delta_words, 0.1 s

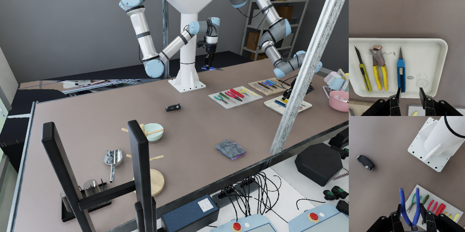R 254 516 1402, 0 100 0, 49 0 87, 49. L 820 706 1279, -16 94 29, -87 1 -50, 46. Camera 789, 0 56 83, 100 0 0

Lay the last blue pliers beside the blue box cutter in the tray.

R right 0 tipaway 0 close 40 L left 99 up 27 near 23 tipnear 1 ccw 5 tipright 1 open 1
